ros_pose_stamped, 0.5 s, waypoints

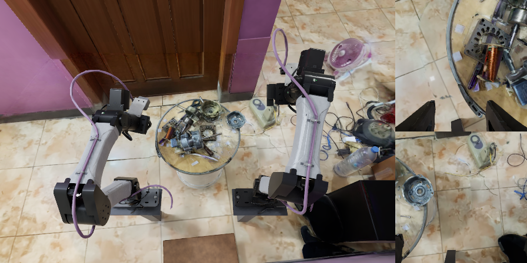R 278 -301 320, 49 -3 -87, -1 -100 3, 90. L 257 202 180, 43 -23 -88, -31 -95 10, 38. Camera -181 -27 968, 45 2 -89, 0 -100 -2
right_pose: {position: {x: 0.2782, y: -0.3006, z: 0.3202}, orientation: {x: 0.967, y: -0.001, z: 0.255, w: 0.015}}
right_gripper: {position: 0.0896}
left_pose: {position: {x: 0.2568, y: 0.2020, z: 0.1802}, orientation: {x: 0.958, y: -0.139, z: 0.234, w: 0.086}}
left_gripper: {position: 0.0378}

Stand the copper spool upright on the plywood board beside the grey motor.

left_pose: {position: {x: 0.2703, y: 0.1367, z: 0.0845}, orientation: {x: 0.930, y: -0.216, z: 0.260, w: 0.145}}
left_gripper: {position: 0.0372}
